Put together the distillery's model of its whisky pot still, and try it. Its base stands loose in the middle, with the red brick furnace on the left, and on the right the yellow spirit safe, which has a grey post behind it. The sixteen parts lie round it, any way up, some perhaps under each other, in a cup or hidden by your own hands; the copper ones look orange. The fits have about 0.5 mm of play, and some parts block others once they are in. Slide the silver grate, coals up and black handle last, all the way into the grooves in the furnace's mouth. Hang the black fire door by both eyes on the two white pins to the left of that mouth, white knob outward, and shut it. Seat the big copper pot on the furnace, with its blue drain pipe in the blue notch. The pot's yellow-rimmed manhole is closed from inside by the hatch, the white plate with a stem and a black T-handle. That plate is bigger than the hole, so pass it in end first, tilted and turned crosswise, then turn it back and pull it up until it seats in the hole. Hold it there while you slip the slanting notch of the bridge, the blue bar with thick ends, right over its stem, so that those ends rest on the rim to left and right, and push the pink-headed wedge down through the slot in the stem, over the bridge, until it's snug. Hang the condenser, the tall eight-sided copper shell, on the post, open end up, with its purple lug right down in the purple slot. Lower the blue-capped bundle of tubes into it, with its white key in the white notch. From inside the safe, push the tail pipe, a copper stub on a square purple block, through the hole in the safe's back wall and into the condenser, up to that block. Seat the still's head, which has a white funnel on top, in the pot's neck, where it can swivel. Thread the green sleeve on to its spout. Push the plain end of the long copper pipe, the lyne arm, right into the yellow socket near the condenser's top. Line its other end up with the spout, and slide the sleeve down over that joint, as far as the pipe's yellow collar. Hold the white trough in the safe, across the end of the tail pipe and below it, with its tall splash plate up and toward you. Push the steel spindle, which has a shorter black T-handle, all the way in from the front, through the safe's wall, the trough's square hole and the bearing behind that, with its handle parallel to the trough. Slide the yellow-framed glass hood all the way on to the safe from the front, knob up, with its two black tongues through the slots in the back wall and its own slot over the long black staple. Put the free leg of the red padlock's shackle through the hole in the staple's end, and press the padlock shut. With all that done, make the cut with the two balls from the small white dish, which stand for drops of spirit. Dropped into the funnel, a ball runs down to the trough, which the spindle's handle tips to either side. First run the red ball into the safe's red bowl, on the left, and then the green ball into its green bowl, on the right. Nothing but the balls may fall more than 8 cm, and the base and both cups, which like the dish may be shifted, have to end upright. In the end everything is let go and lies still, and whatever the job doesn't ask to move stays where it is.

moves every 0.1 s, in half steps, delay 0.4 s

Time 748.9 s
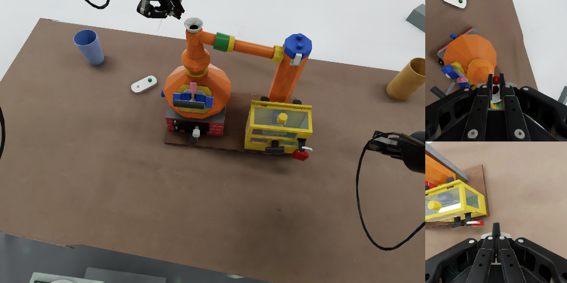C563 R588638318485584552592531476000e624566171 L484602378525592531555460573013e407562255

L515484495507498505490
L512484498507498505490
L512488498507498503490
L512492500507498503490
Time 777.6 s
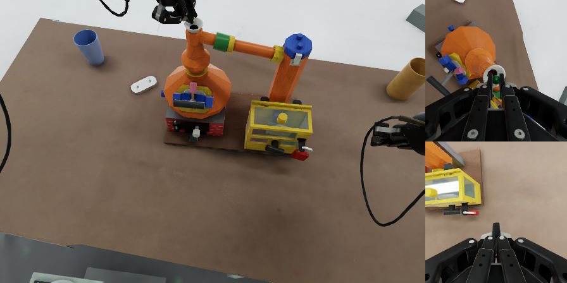C563 R588633317488592537597519483000e620563177 L490601374522592533555460573013e408562254

L502492502
L502496502
L503498504
L501500504
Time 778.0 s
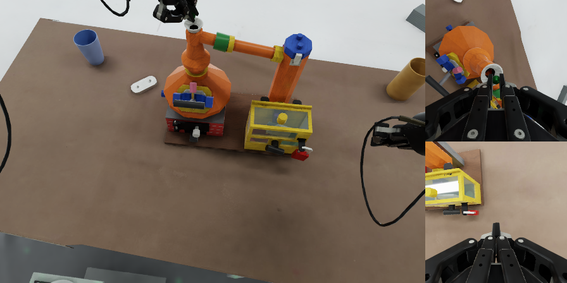C563 R588634317488592536597519483000e620563177 L491600374523591534555459573013e408562254

L501500504
hold
hold
L500506502
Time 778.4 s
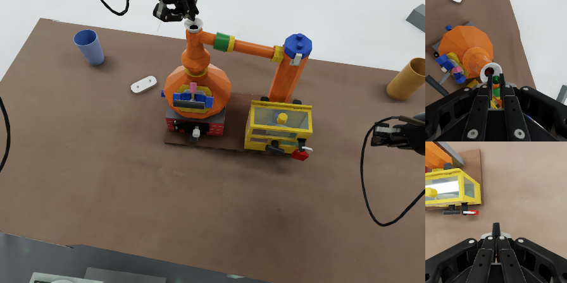C563 R588633317488592536597519483000e620563177 L491600374524591535555458572013e408562254

L500512502
L500516502
L500522502
L501520504
L501518504
L501514504
L501512504
L501510504
L501510504
L500508502
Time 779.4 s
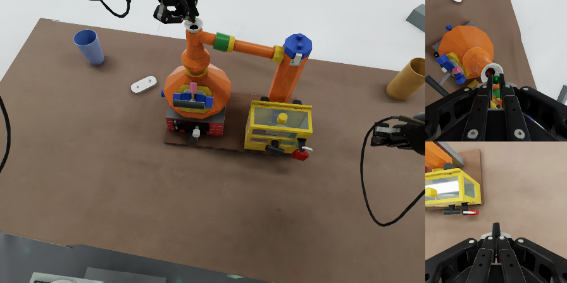C563 R588633317488592536597519483000e620563177 L491601374523591534555459572013e408562254

L500506502
hold
hold
hold
hold
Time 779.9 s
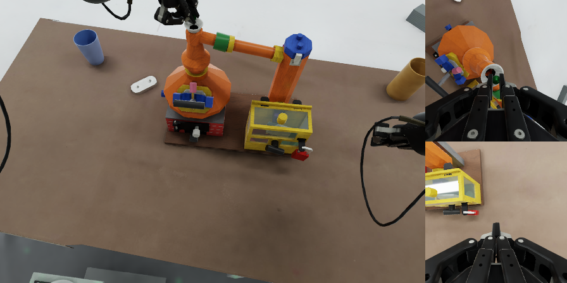C563 R588633317488592536597519483000e620563177 L491602374523591534555458572013e408562254

L500500500500500500514
L500500500500500500510
L500500500500500500510
hold
hold
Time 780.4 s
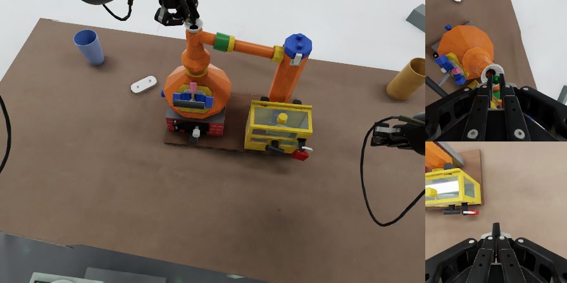C563 R588633317488592536597519483000e620563177 L491602374523591534555458572013e408562254

hold
hold
hold
hold
